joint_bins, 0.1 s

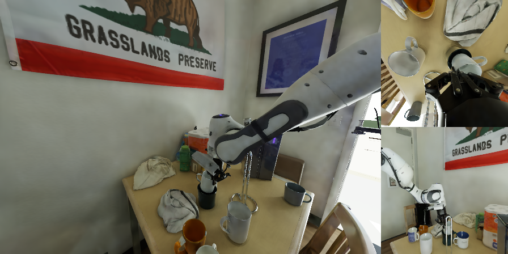R joints 17 34 -10 -100 -3 138 102, 690 85 151, 12 -10 -99, 99 -3 12, 7. Camera 344 507 544, 77 -60 -21, -61 -79 1

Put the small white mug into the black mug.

127 129 129 125 129 134 128 0
